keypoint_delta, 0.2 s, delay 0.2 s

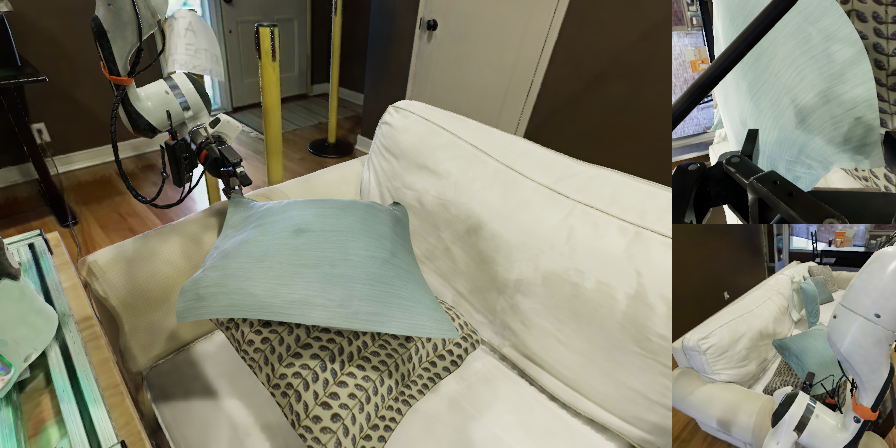R -168 418 691, 61 32 -72, -13 94 31, 89. Camera 848, 3 56 83, 100 -5 0

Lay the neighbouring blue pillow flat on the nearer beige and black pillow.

R497498500499501498500501498
